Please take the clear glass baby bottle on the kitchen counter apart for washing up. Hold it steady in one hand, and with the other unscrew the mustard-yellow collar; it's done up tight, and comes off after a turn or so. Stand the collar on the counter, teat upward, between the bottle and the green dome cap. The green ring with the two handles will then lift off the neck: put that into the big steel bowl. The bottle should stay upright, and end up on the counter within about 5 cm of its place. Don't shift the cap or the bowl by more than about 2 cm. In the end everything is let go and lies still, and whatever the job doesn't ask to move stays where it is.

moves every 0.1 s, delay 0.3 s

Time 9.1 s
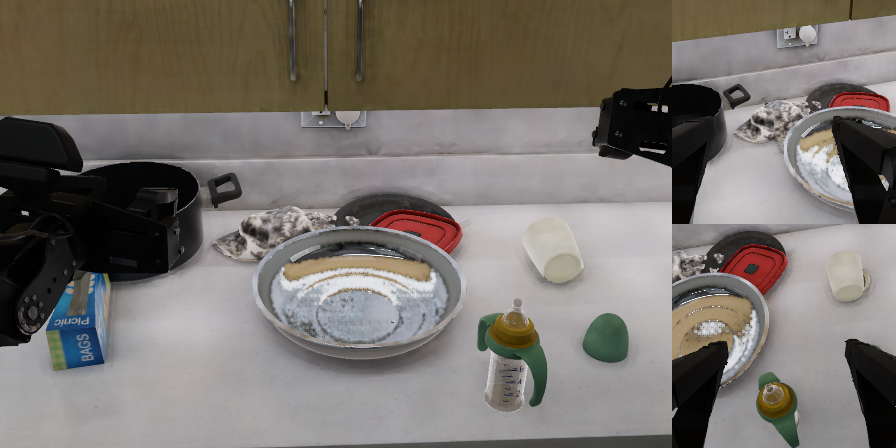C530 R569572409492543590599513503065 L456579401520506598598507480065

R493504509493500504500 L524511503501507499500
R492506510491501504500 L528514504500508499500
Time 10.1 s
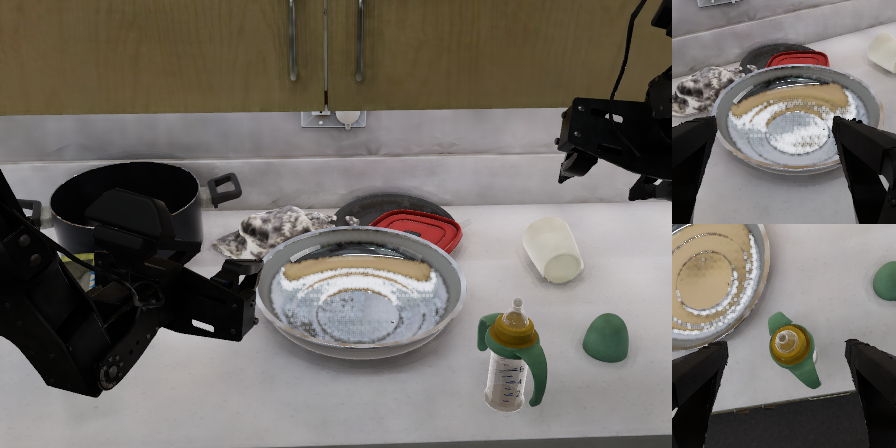C530 R565586415490570571597521493065 L476599404538514591592508461065

R491510512489503503500 L535518503500509499500
R493503510494502502500 L525509502501507498500
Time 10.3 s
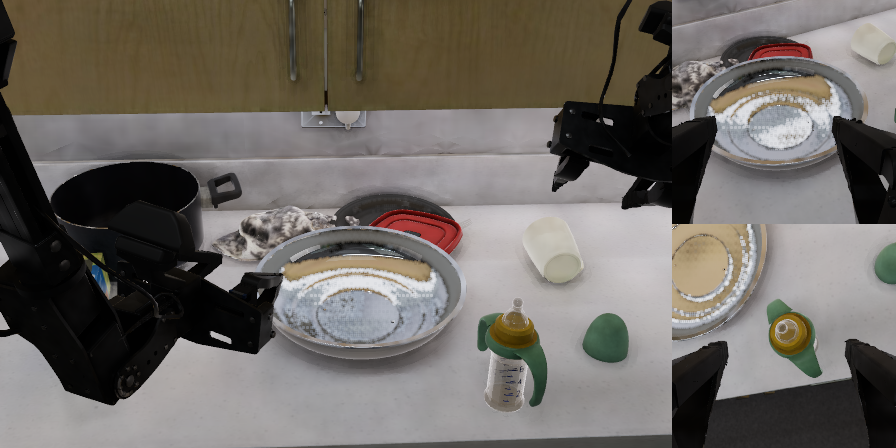C530 R564589416490574567597522491065 L480603405541515590590507457065

R493503510494502501500 L526510502500507498500
R492506511492502502500 L528514503500508499500
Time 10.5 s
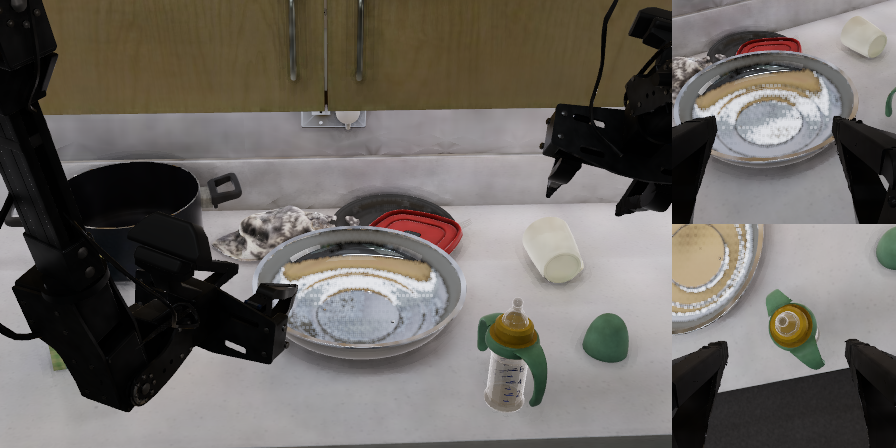C530 R563592417490578561597522487065 L484607405545516588588507454065

R490509512489503502500 L534518503499509499500
R492503509494502501500 L525508502500507498500
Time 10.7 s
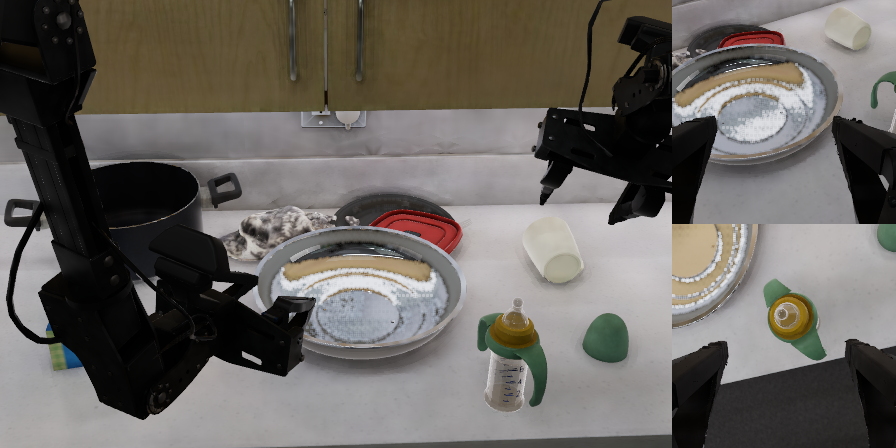C530 R562594418491582556596522484065 L488611406548517586586507450065

R491502510494502501500 L526509502500507498500
R491506511492502501500 L530513503500508498500
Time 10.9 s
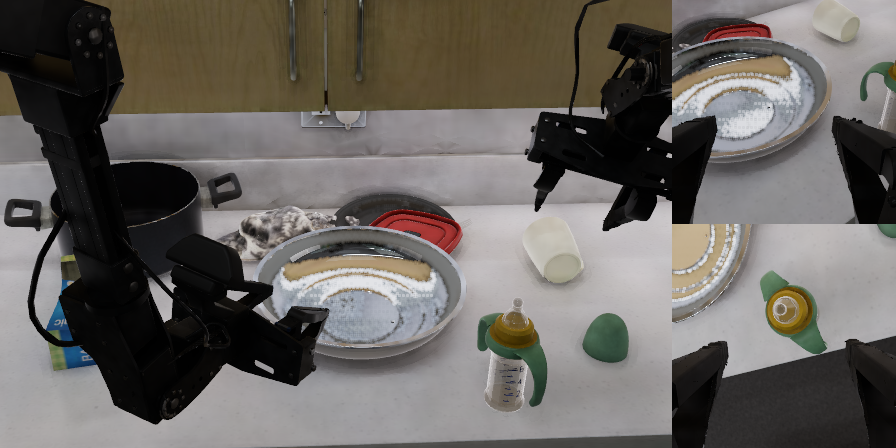C530 R561597419491586550596521481065 L492615407551519584584507447065

R491509513490503501500 L535517504500509498500
R493502510494502501500 L526508502500506498500
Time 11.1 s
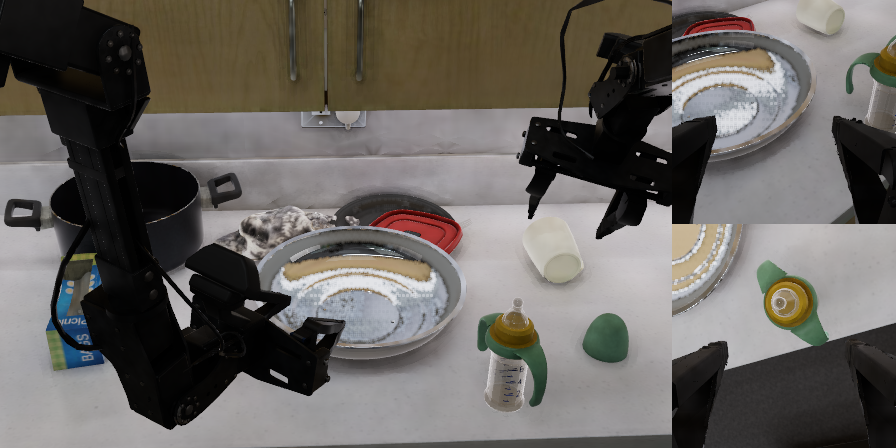C530 R560600420492589545595520478065 L496619407555520581582506443065

R492502510494503501500 L527508502500506499500
R492505512492504501500 L531512503500508499500
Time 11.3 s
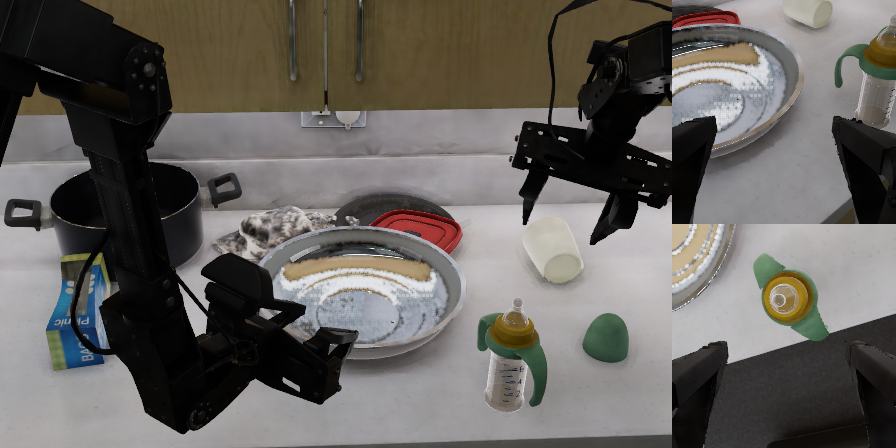C530 R559603421493592539595518475065 L500623408558521579580506440065

R490508513490504501500 L536516503499509499500
R492502510494502500500 L526506503500506498500
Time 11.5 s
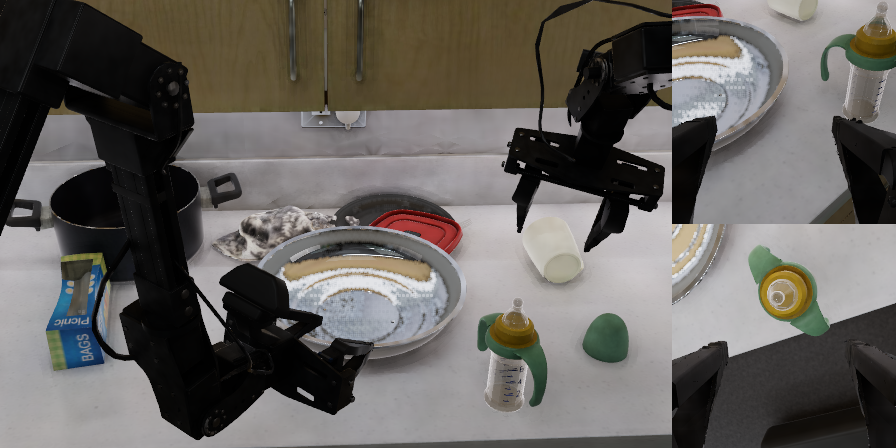C530 R559605422494594533595516472065 L504627409560522577578505437065

R492502510494503500500 L527506502500507498500
R491503512493504500500 L530509503500508498500
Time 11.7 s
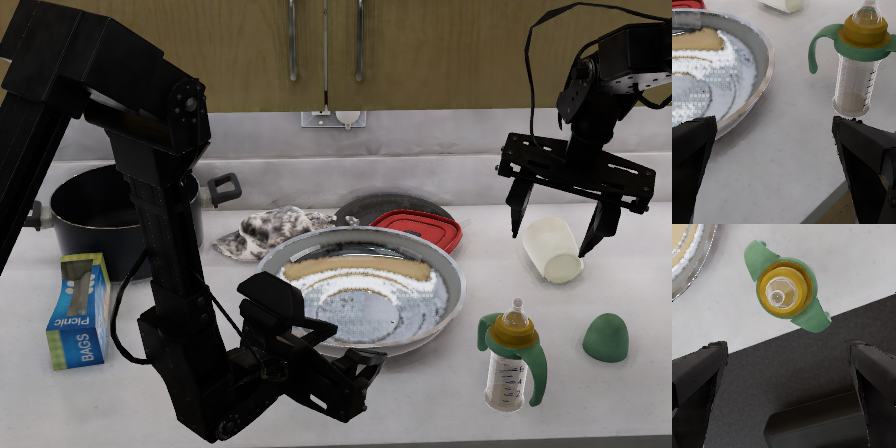C530 R558608423495596526594514468065 L508631409563524574575505434065

R491504512493503499500 L531511503500508498500
R492501510494502500500 L527506502500507498500
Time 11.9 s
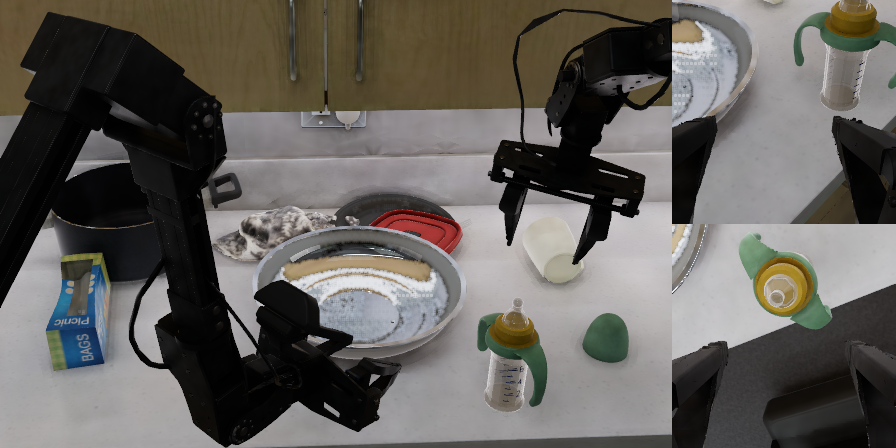C530 R557611424495598521593512466065 L512635410566525571573504431065

R493499510496502500500 L524502502501506498500
R493498510497503500500 L522499502501505498500
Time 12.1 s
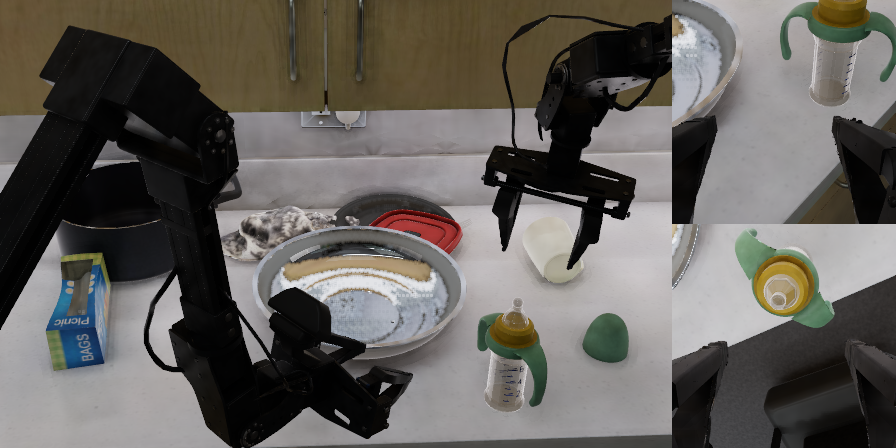C530 R556613425497599514592509462065 L516639410569526568570503428065

R493496510497503500500 L520497502501504497500
R493495508498502500500 L518495501501504497500
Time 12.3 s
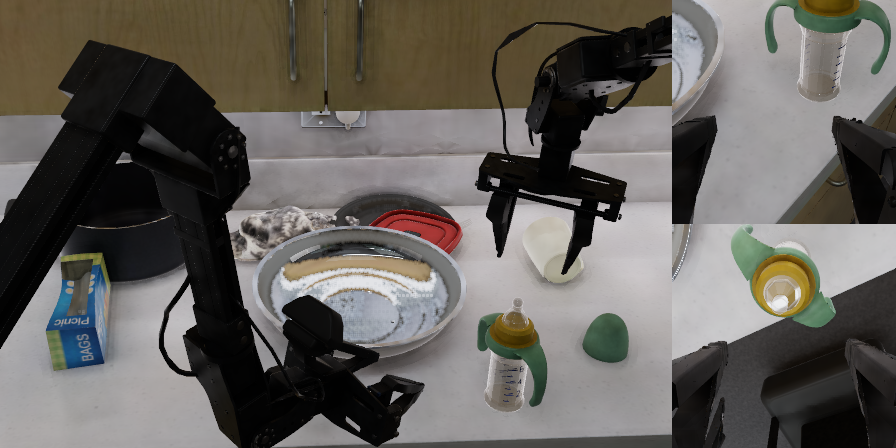C530 R555616426498600509592506461065 L519642411571527565567503426065

R493493507499501500500 L516493502501503498500
R494493507500501500500 L514492502501503498500
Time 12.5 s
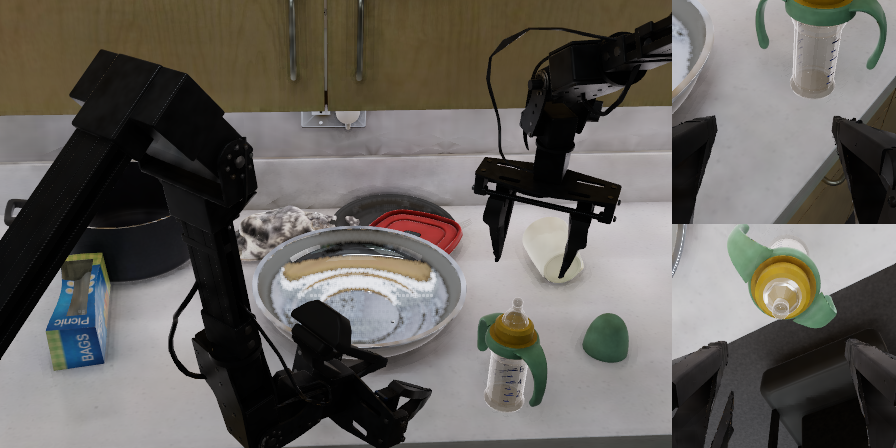C530 R555617427498600505591503459065 L521644411572527564566502425065

R494492508500501500500 L514492501501503498500
R494492507500501500500 L515491501502503497500
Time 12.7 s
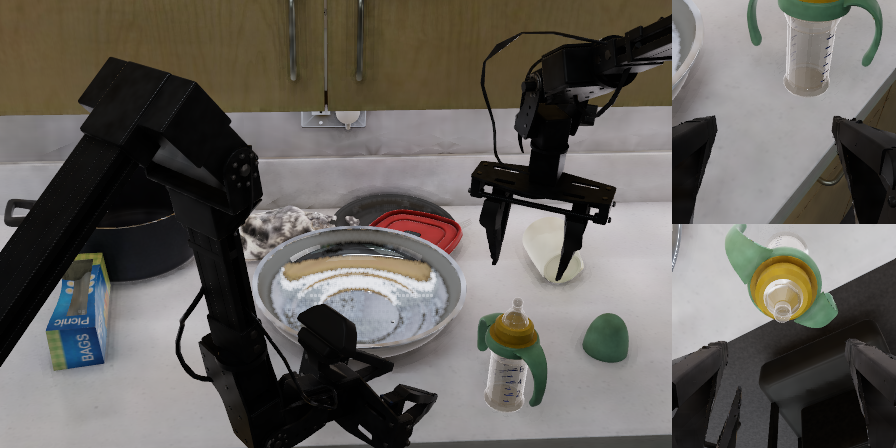C530 R554619427499600502591501458065 L523646411573528562564502424065

R495492507500501500500 L515491501502503497500
R495489507 L513488502502502497500
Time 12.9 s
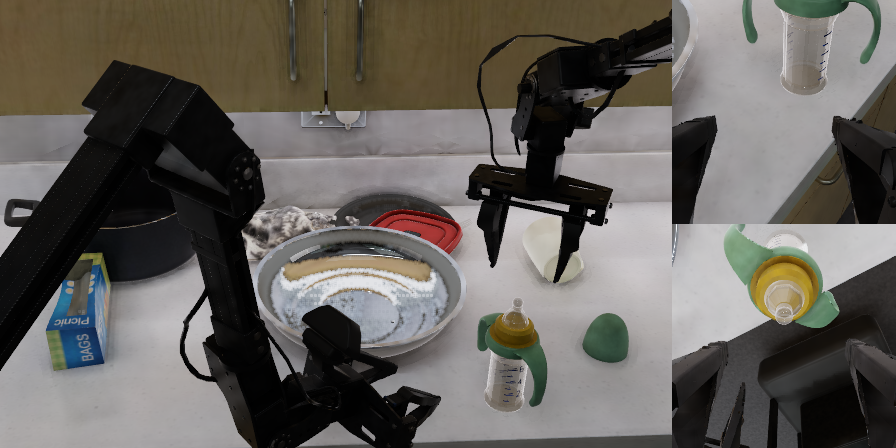C530 R554620428500600500590500457065 L524647411574528561564501423065

R495488506 L510486502502501497500
R495487506504500500500 L508486501502501498500
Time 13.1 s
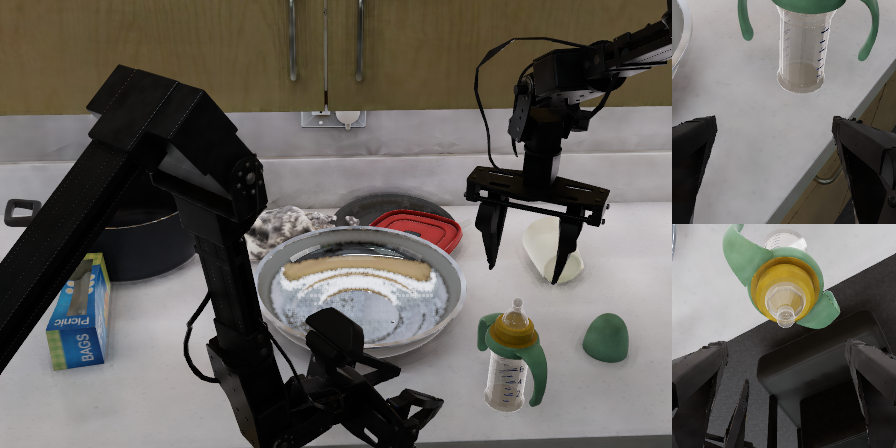C530 R554621428500600497590499456065 L525648412574529560563501422065

R495487505504500500500 L509485502502501497500
R495487506504500501500 L508486501502501498500
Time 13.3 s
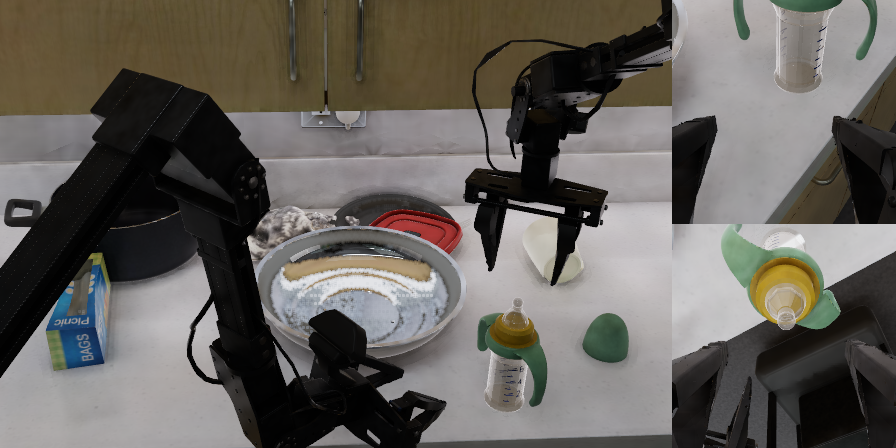C530 R554621428500600496590498456065 L525649412575528560562501422065

R495487505504500501500 L508484501502501497500
R496488506504500501500 L507486501502501497500
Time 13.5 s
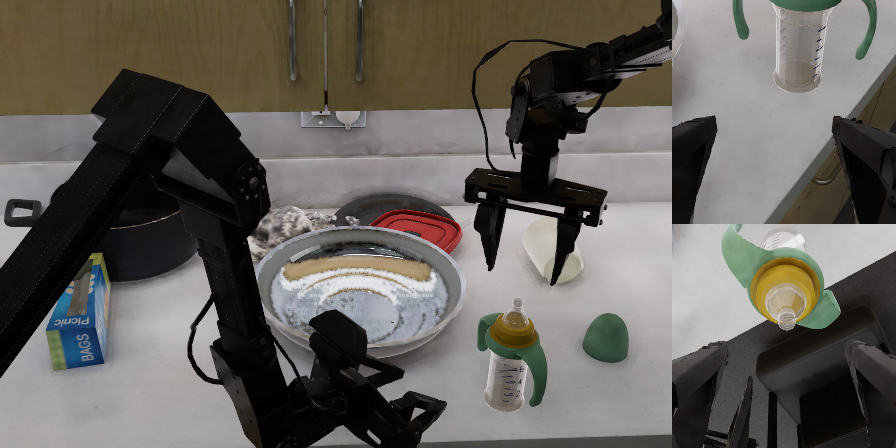C530 R554621428500600496590498456065 L525649412575529560562501422065

R498488504503500500500 L506485503502500497500
R498491503 L504489503
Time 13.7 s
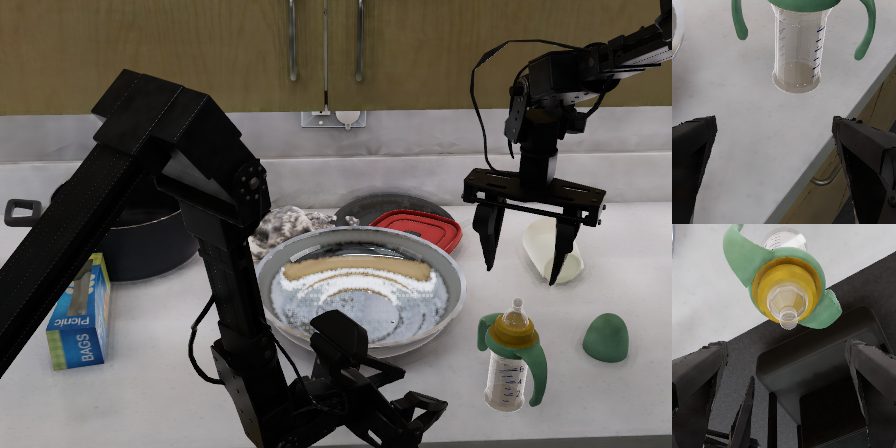C530 R553621428500600496590498456065 L526649411575529560562501422065

R499494501 L502493502
R500497501 L501497501
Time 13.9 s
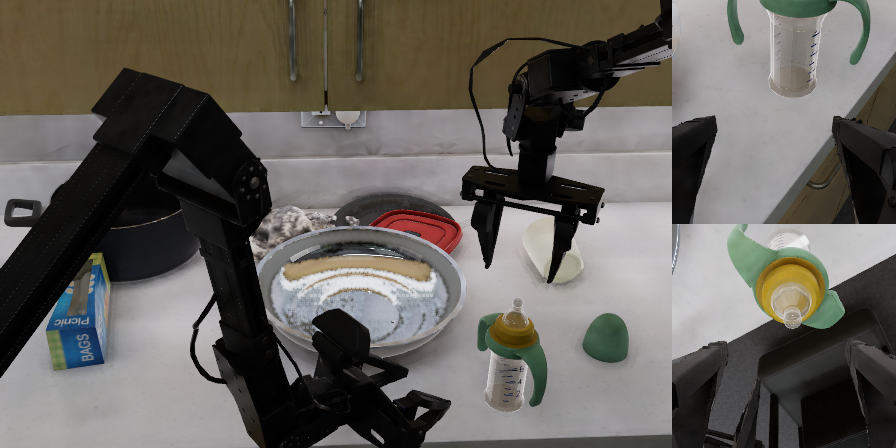C530 R553620429500600498590499456065 L527648411576528559562501421065

hold
hold
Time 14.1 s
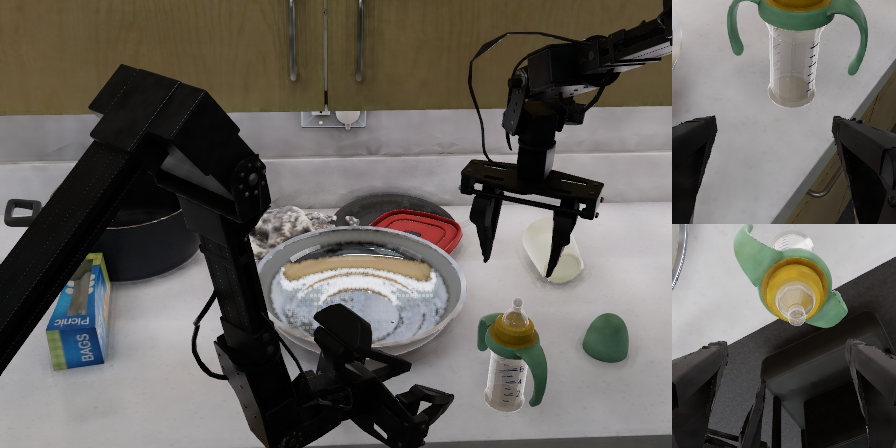C530 R552619429500600499590500456065 L527646412576526560562501421065

hold
hold
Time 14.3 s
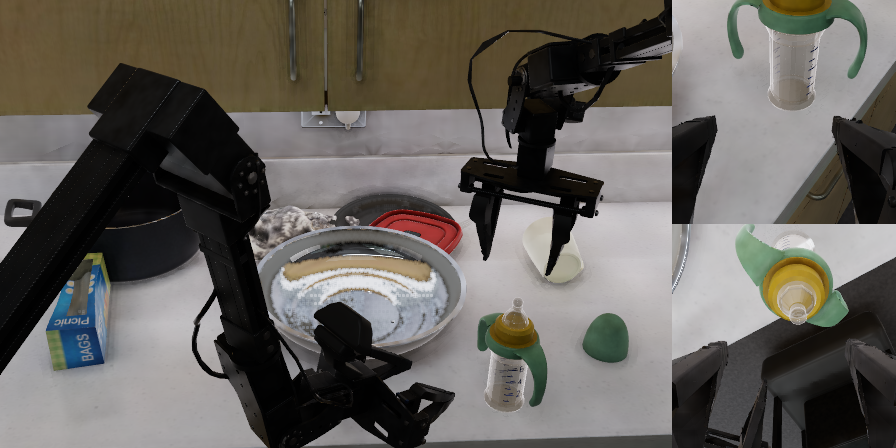C530 R552618429500600499590500456065 L528646412576526560562501421065

R501500500500523500500 L510508504500501500495
R500500500500545500500 L519516508500501500495
R501500500500552500500 L525528508
R502501498500548500500 L527536508498501502500
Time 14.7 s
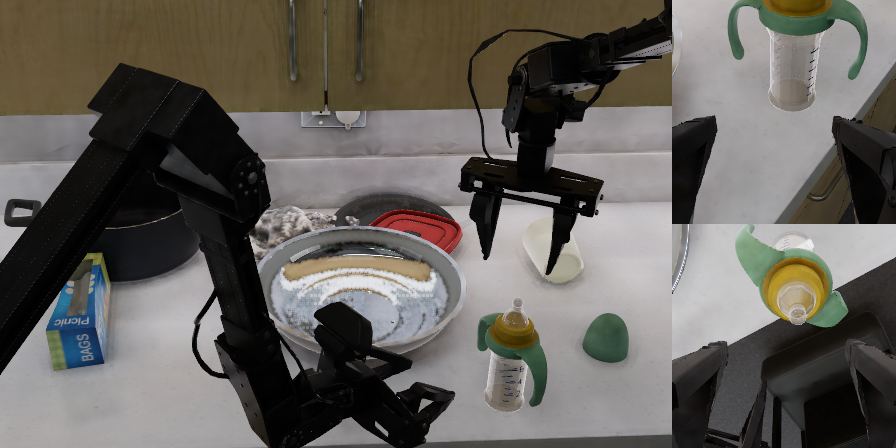C530 R552618429500600499588500452065 L528645412576525560562501421064

R502502497499539500500 L523535507498501502500
R502504496499540500500 L524532510498501502500
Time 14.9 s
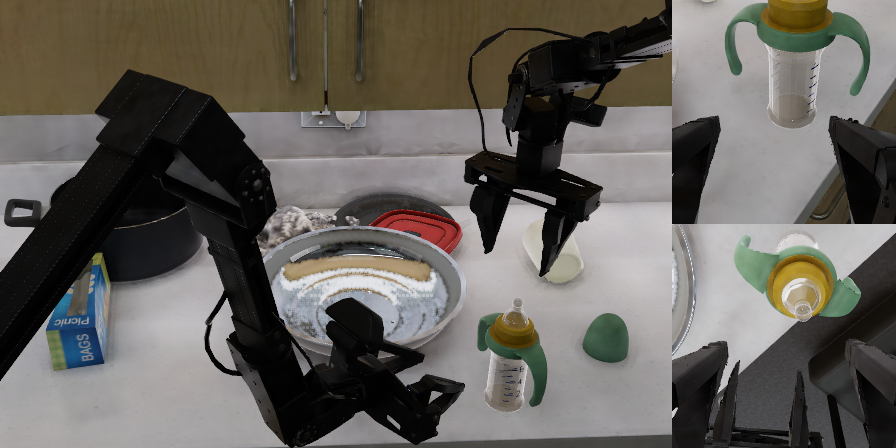C530 R551618430500600500569500427065 L532646415577523560561501421061

R502504495499541500500 L525529513
R502504495499539500500 L524527512
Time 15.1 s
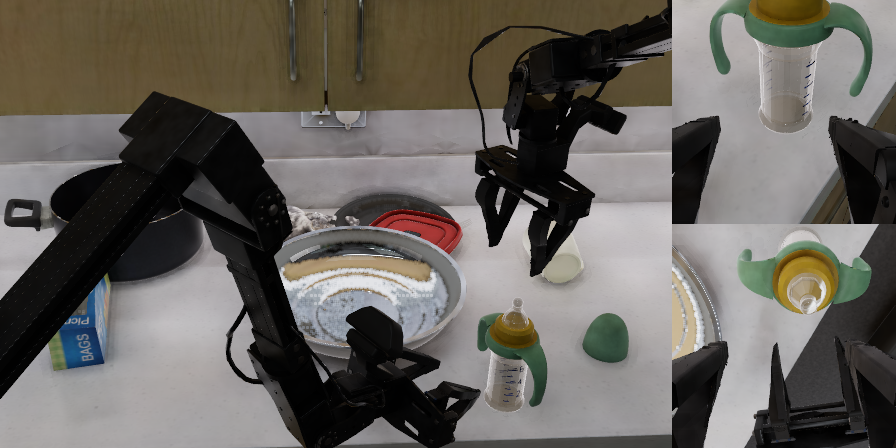C530 R551617431500600501544501410065 L537650417577523559561501421061

R503505495498537500500 L521523511
R503505495498534500500 L518518509
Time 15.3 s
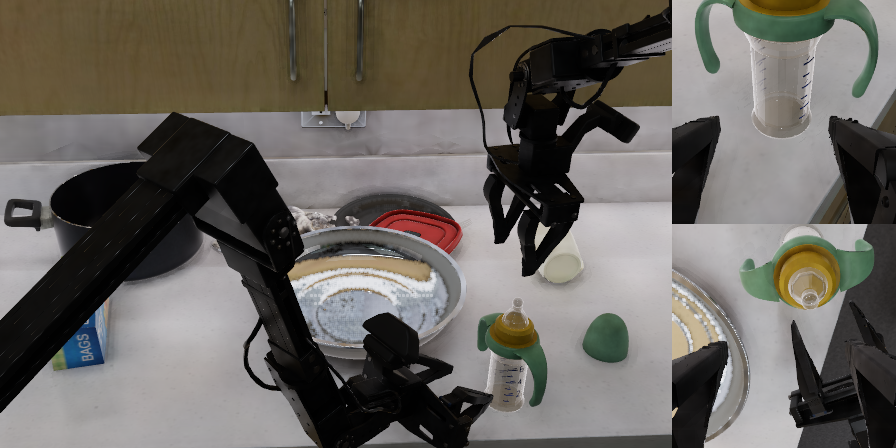C530 R550617431500600501519501402065 L542654420577524559560501420061

R502505495498529500500 L513516508
R501505495498524500500 L510515506
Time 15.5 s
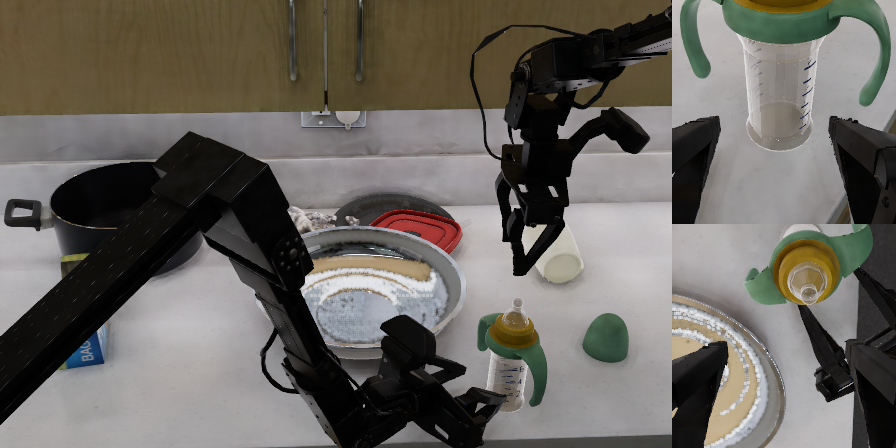C530 R550617431500600502494502400065 L547657422577524559560501420061

R501505495498516500500 L507513504
R501505494498517500500 L505512503
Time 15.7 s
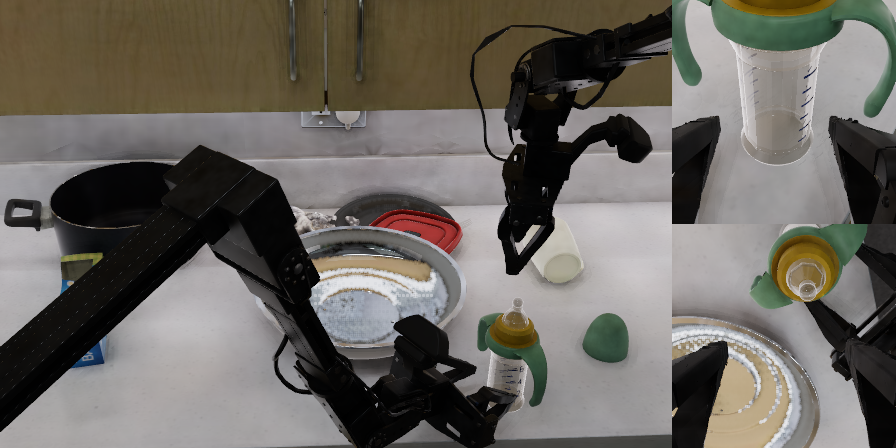C530 R550617432501600502472502404065 L550658425577524559560501420061

R501505494498520500500 L504512502
R500505494498522500500 L504512502
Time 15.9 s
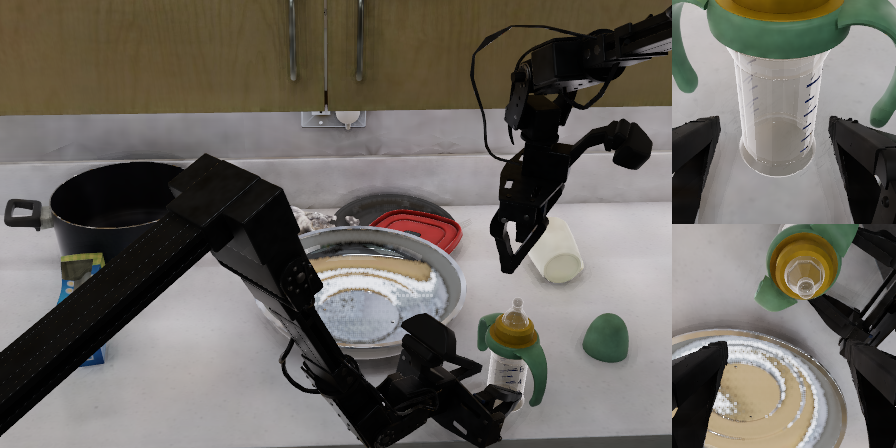C530 R550617432501600502459502409065 L552659426577524559560501420061

R501505494498522500500 L505512502
R500505494498522500500 L505513501
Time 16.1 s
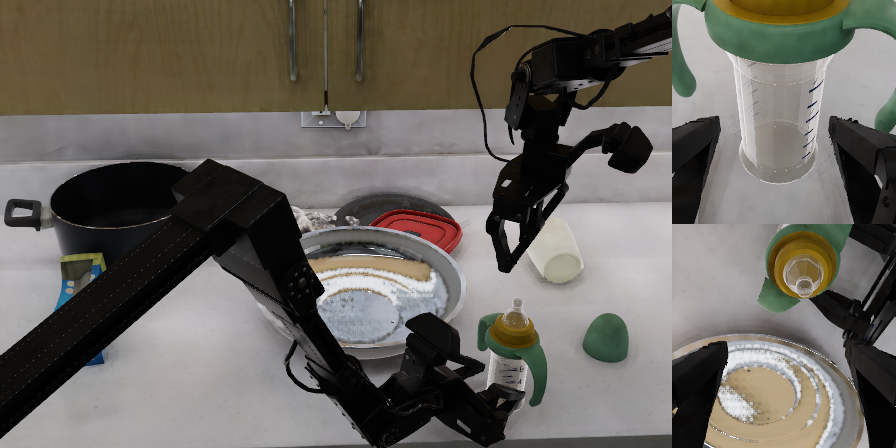C530 R550617432501600502448502414065 L553659427577524559560501420061

R500505495498516500500 L504512500
R499506494498530500500 L502510499
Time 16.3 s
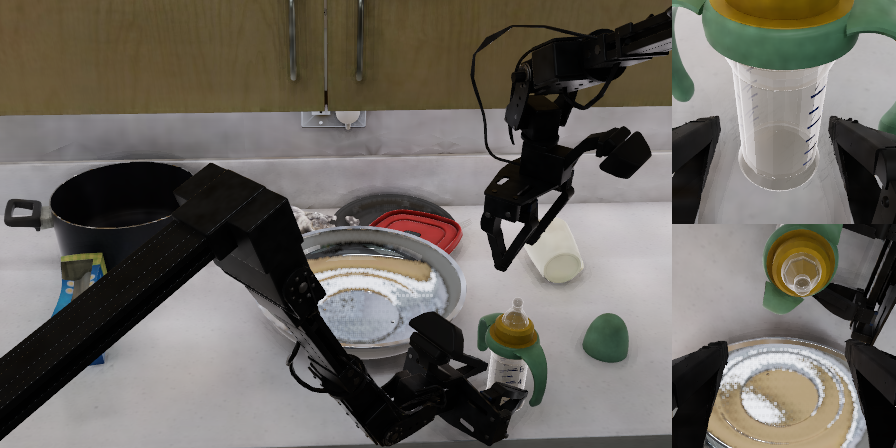C530 R550617433501600501436502423065 L554660428577524559560501420061

R500506494498548500500 L500510498
R500506494498535500500 L498509498
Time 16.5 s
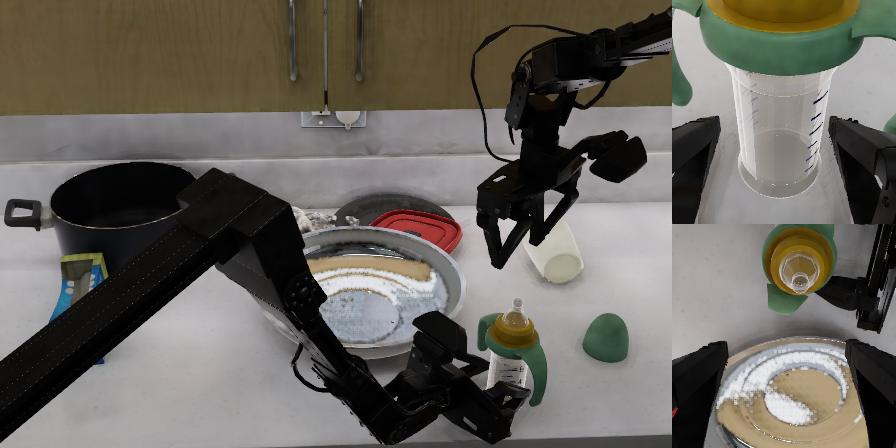C530 R550617433501600502427502432065 L555660429577524559560501420061

R499505494498513500500 L498510497
R500505493 L498510497
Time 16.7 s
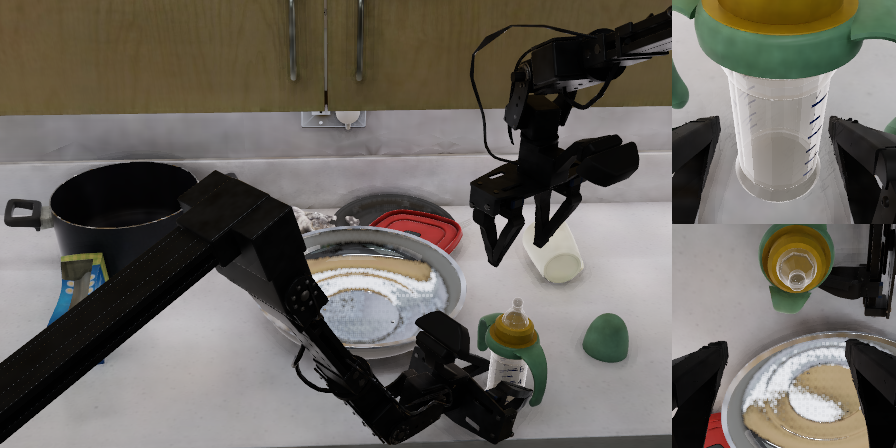C530 R551617433501600502413502451065 L556660429577524559560501420061

R501506494 L499507498
R501506494 L499504500
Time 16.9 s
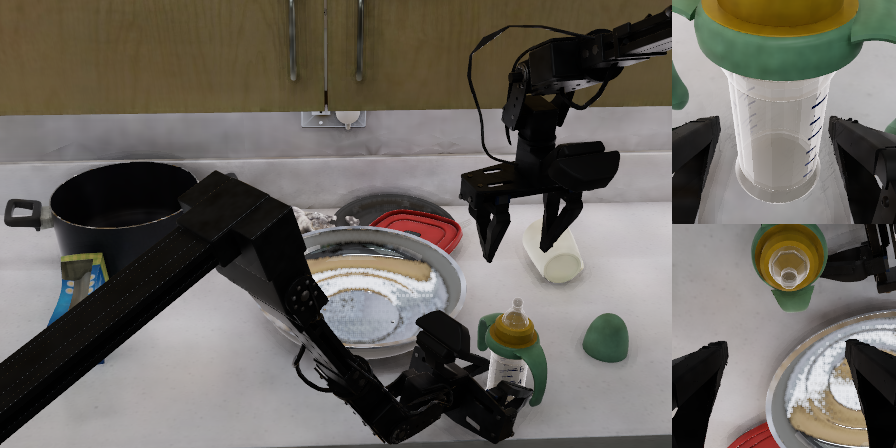C530 R551617434501600501405502469065 L556661429577525559560501420061

R501506494 L500502499
R501504495
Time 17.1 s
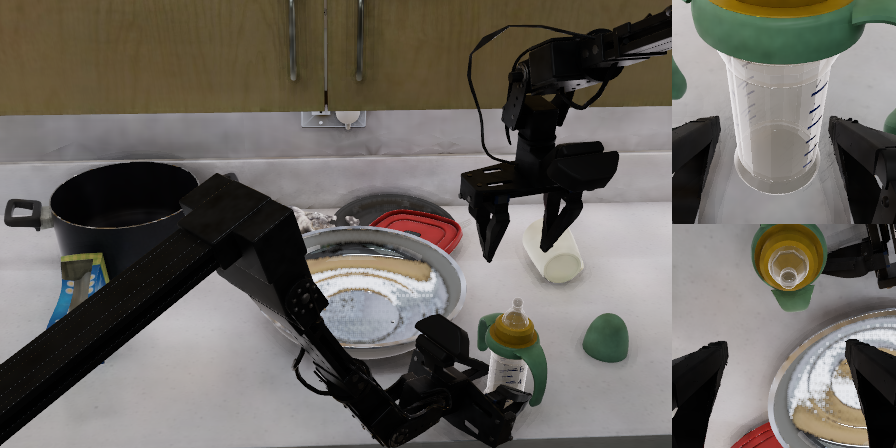C530 R551616434501600502405502470065 L555662429577525559560501420061

R500504497
R500502499
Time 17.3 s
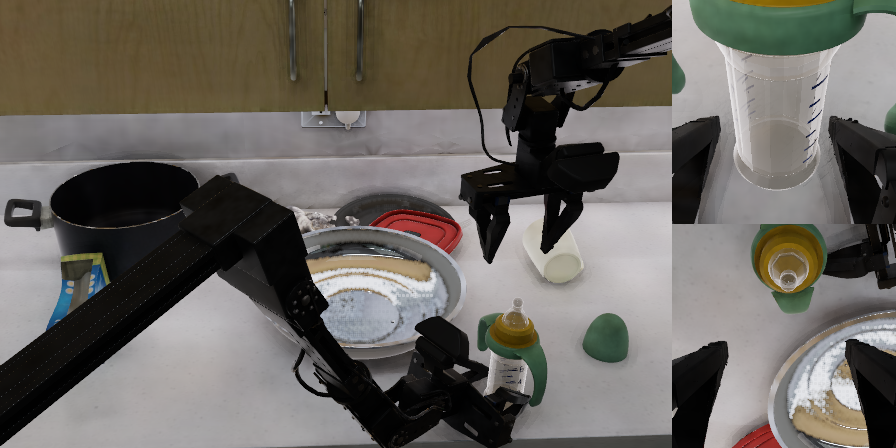C530 R551617433501600501405502470065 L555663429577526559560501420061

R500502499
hold
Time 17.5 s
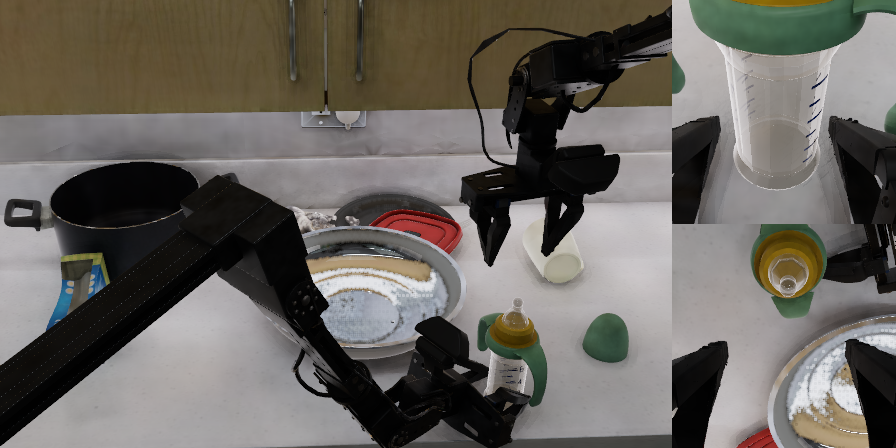C530 R551617432502600500405502470065 L555663429577526559560501420061

R500502499
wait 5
R500512496 L499501500500500500460
R501523491 L500501500500500500460
R501533490500501500500 L500501499500500500460
